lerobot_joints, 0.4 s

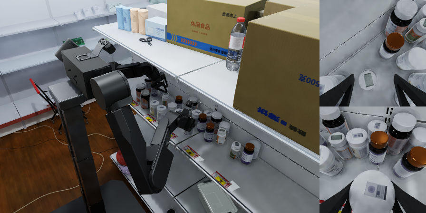R joints -3 36 25 -120 -28 -25 53, 402 -223 97, 77 15 -62, 20 -98 1, 53. L joints 39 -31 -47 101 49 6 -65, 487 91 128, 47 -44 -77, -66 -75 2, 65. Camera -298 -921 870, 49 67 -56, 81 -59 0
{"right_j1.pos": -3.3, "right_j2.pos": 36.0, "right_j3.pos": 25.3, "right_j4.pos": -119.8, "right_j5.pos": -27.7, "right_j6.pos": -24.6, "right_j7.pos": 53.0, "right_grip.pos": 53, "left_j1.pos": 38.8, "left_j2.pos": -31.3, "left_j3.pos": -47.3, "left_j4.pos": 100.6, "left_j5.pos": 48.8, "left_j6.pos": 5.9, "left_j7.pos": -64.6, "left_grip.pos": 65}

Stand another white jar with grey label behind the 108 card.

{"right_j1.pos": -5.3, "right_j2.pos": 30.3, "right_j3.pos": 32.2, "right_j4.pos": -118.8, "right_j5.pos": -23.1, "right_j6.pos": -23.4, "right_j7.pos": 52.9, "right_grip.pos": 12, "left_j1.pos": 43.0, "left_j2.pos": -39.0, "left_j3.pos": -45.8, "left_j4.pos": 88.9, "left_j5.pos": 57.2, "left_j6.pos": -15.0, "left_j7.pos": -59.3, "left_grip.pos": 66}
